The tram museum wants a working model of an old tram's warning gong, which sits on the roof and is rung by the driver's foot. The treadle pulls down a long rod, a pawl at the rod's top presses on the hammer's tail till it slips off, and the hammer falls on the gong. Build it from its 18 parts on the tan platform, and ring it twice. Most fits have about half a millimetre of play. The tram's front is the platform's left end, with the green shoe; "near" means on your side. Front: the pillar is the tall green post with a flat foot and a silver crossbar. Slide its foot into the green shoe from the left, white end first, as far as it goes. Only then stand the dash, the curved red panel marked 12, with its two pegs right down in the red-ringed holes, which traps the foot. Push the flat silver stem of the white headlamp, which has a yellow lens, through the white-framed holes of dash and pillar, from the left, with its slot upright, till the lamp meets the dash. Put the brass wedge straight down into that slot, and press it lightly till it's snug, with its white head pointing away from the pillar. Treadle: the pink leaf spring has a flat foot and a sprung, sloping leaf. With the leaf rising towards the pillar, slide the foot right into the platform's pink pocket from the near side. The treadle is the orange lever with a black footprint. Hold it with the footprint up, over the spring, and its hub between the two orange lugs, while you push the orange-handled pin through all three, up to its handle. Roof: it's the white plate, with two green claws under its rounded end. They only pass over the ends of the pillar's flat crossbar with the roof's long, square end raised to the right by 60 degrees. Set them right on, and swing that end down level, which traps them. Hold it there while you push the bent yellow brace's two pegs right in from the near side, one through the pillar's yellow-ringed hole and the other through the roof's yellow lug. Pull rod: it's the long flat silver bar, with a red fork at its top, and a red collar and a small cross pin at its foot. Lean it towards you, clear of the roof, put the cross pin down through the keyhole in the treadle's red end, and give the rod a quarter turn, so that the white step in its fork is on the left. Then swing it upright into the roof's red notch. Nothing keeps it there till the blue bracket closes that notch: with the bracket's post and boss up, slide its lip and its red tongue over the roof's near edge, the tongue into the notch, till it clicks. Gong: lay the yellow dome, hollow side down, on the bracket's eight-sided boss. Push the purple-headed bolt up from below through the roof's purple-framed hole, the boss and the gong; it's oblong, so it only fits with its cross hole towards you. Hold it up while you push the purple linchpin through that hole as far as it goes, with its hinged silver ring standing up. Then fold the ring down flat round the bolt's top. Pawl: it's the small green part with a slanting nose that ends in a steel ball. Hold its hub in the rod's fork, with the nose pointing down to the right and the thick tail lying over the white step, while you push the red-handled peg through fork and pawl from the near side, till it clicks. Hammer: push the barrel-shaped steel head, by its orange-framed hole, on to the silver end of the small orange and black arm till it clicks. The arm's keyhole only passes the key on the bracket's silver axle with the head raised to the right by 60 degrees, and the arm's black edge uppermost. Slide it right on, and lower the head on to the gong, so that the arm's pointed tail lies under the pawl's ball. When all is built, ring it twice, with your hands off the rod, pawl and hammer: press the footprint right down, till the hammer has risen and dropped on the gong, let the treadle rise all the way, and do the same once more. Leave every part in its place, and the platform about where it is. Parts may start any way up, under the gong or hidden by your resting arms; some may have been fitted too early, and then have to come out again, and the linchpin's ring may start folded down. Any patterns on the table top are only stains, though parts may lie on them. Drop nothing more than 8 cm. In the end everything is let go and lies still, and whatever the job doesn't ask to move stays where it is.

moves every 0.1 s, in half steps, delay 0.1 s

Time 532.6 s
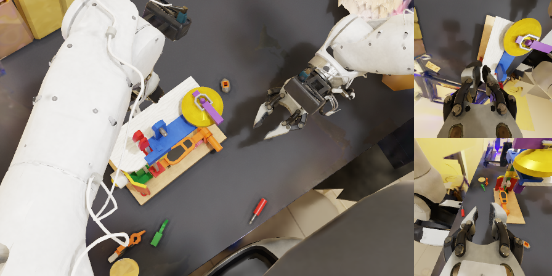C575 R528711304428526436433498575025e616636312 L471683318501599515583508445000e460598234

R523496460514496491500 L433528480510476497500
R506494455516496489500 L435528474510476497500
R498490456514494491500 L440526473510478497500
R489494454516494489500e510472493 L443526470510478497500
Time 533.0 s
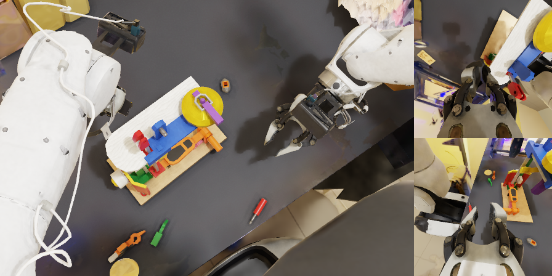C575 R531712295432539437431496572025e623631309 L458688314500597523592509461000e451597227

R479494454520494487500e500466497 L442528464511478496500
R476494455518492489500 L444528465510480497500
R475494456518492489500 L446528462510478497500
R476496452519494484500 L448528459511476496500
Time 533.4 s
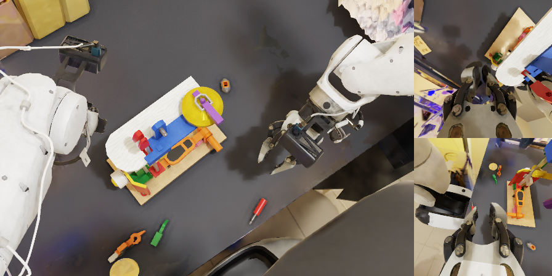C575 R527712287439553441428493569025e623626308 L447693308498595531597509477000e442596219

R476494452518494486500 L448526456510478497500
R478496456517492488500 L454526451510480497500
R478496456518492486500 L458526446511478496500
R476496455520492487500 L456528442509478494500
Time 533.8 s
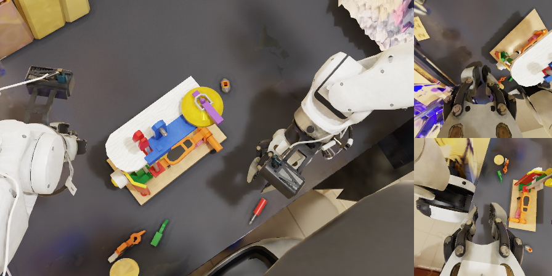C575 R524712280447565446425493566025e619621309 L438698301496593537599508492000e436596210

R478496456520492487500 L459528442508480496500
R480496457518492486500 L460528440510478497500
R480496457518492486500 L464528438511478496500
R486498472510494493500 L478518459505488496500
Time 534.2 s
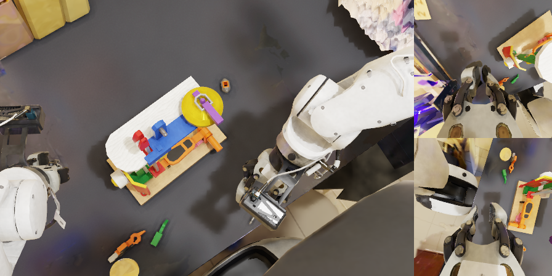C575 R519712271458579455421493561025e607613311 L429703288491589544599505510000e429598198

R488498473512494491500 L478518459504486498500
R483500470515496486500 L469518452510482497500
R480496457516492485500 L462528437511478496500e473528430
R488498473512494491500 L476520459507486498500
